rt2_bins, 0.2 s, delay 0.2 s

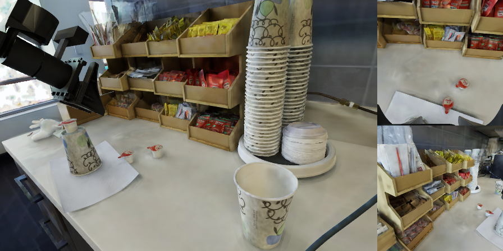R 416 14 169, 77 6 -64, 10 -99 3, 55. Camera 206 -502 320, 67 63 -39, 66 -75 -10

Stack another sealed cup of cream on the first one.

0 132 120 110 128 134 132 67
